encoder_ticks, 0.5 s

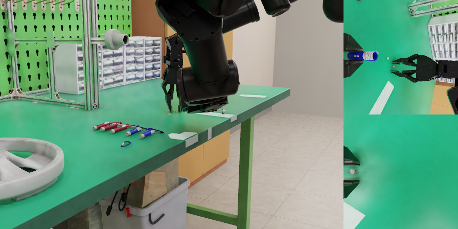R joints -61 -7 86 -36 -159 9 -68, 544 -92 13, -1 0 -100, -76 -65 1, 24. L joints -46 52 -109 -103 55 -20 28, 407 70 62, 72 -59 -37, -63 -77 0, 13. Camera -173 1087 297, 51 -83 -22, -85 -53 0
1351,1965,3028,1634,235,2146,1275,24,1524,2634,809,879,2678,1817,2370,13

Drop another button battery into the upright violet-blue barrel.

1351,1968,3028,1638,235,2148,1275,24,1524,2634,809,879,2678,1817,2370,0
